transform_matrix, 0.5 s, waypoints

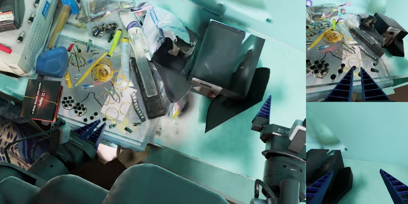R 436 -218 193, 95 15 -26, 15 -99 -1, 103. L 216 197 100, 90 -22 -37, -9 -94 33, 17. Camera 129 7 1084, 19 9 -98, 41 -91 0
right matrix: 0.262 0.150 0.953 0.436 0.026 -0.989 0.149 -0.218 0.965 -0.015 -0.263 0.193; gripper: 0.103
left matrix: 0.417 -0.093 0.904 0.216 0.266 -0.939 -0.219 0.197 0.869 0.332 -0.367 0.100; gripper: 0.017

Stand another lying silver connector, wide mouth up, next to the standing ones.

left matrix: 0.689 0.150 0.709 0.224 0.577 -0.705 -0.411 0.193 0.439 0.693 -0.572 0.112
